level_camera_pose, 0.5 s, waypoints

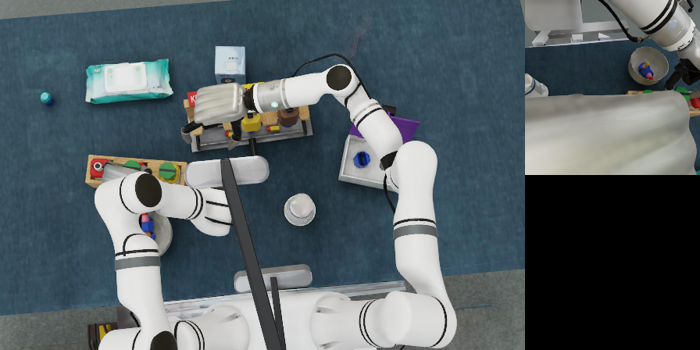R -105 1322 320, -18 70 -69, -98 -13 12, 75, tips -22 82 134, -31 150 145, -32 81 87, -42 81 67, -56 83 54. L -291 1436 286, 8 84 54, -99 1 14, 35, tips -3 93 122, 13 128 146, 18 80 84, 35 78 77, 50 82 63. Camera 1569, 0 98 19, 100 0 0
R474830330482570431402487512075t500500500i500500500m500500500r500500500l500500500 L427859321508584554401501514035t500500500i500500500m500500500r500500500l500500500

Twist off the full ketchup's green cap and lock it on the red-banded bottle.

R474830330482570431402487512080i500499500 L416853323506586551400502508000t500499501
